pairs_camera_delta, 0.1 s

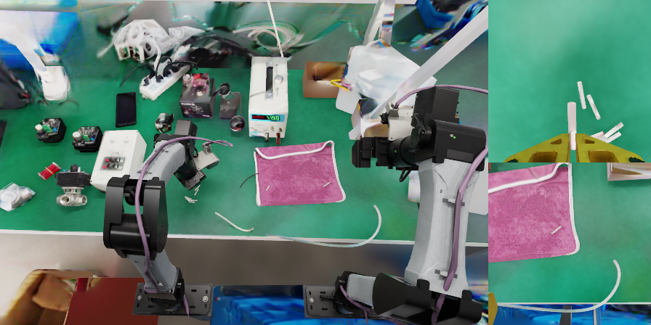R 316 -14 681, 0 6 100, 100 2 -1, 94. L -164 58 927, 1 40 91, 66 68 -31, 3. Camera 887, 0 -51 -86

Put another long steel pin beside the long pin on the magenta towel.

R: position x=+0 y=+0 z=+0 grip=+1 | L: position x=+0 y=+0 z=+2 rotation rx=+0.2 ry=+0.2 rz=-0.2 grip=-3
